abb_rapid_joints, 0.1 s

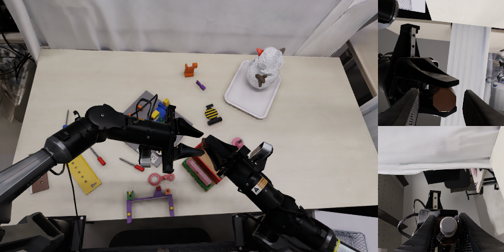R joints 52 38 -18 31 -16 68, 191 -112 332, 72 69 0, -8 8 -99, 21. L joints -41 85 -64 -79 51 -90, 188 -79 334, -6 -94 -33, 100 -3 -9, 41. Camera -3 0 859, 41 -11 -91, -2 -99 11
T_ROB_R: MoveAbsJ [52.0,37.9,-17.7,30.8,-16.1,67.5], vmax, fine, tool0;
T_ROB_R: g_MoveTo 21.3;
T_ROB_L: MoveAbsJ [-41.4,84.8,-64.2,-78.6,50.6,-90.2], vmax, fine, tool0;
T_ROB_L: g_MoveTo 41.1;

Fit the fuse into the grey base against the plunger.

T_ROB_R: g_MoveTo 0.0;
T_ROB_L: MoveAbsJ [-42.7,86.2,-65.0,-79.3,48.6,-89.6], vmax, fine, tool0;
T_ROB_L: g_MoveTo 41.5;
